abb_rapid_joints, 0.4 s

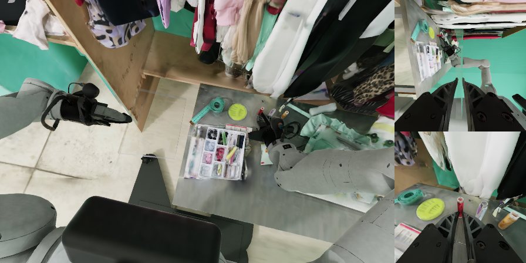R joints -175 51 106 -103 99 -45 -27, 477 -187 18, 81 32 -48, 37 -93 1, 10. L joints 63 -6 -27 -94 -103 53 -68, 291 194 201, 3 -100 -7, 0 -7 100, 14. Camera 105 -40 767, 32 7 -94, 23 -97 0
T_ROB_R: MoveAbsJ [-174.9,51.3,106.4,-102.9,99.0,-44.9,-27.3], vmax, fine, tool0;
T_ROB_R: g_MoveTo 10.4;
T_ROB_L: MoveAbsJ [63.0,-5.6,-26.9,-94.5,-103.3,52.8,-68.0], vmax, fine, tool0;
T_ROB_L: g_MoveTo 14.4;

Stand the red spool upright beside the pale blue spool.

T_ROB_R: MoveAbsJ [-174.9,51.3,106.4,-103.0,98.8,-44.9,-27.4], vmax, fine, tool0;
T_ROB_R: g_MoveTo 22.5;
T_ROB_L: g_MoveTo 0.0;
